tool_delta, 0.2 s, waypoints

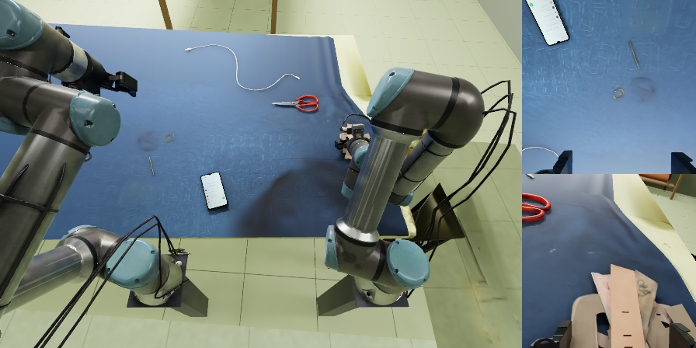R 401 905 741, 16 63 76, 98 -20 -5, 87. L -366 495 554, 2 87 50, -100 2 0, 88. Camera 921, 1 85 53, 100 -1 0

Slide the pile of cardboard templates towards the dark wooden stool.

R498515502500500500501
